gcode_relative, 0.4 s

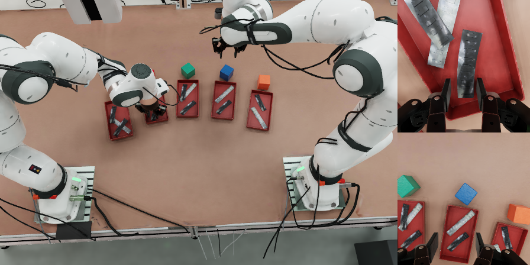R 466 -183 224, 0 1 -100, -1 -100 -1, 57. L 311 158 15, 0 2 -100, -22 -98 -2, 37. Camera -308 -25 1214, 40 -2 -92, -5 -100 0

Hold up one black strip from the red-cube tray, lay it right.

T1 G91 G1 X0.0 Y0.0 Z0.0 A0.0 B0.0 C0.0 S57.7
T2 G91 G1 X0.5 Y-0.6 Z1.1 A0.0 B0.0 C0.0 S0.2
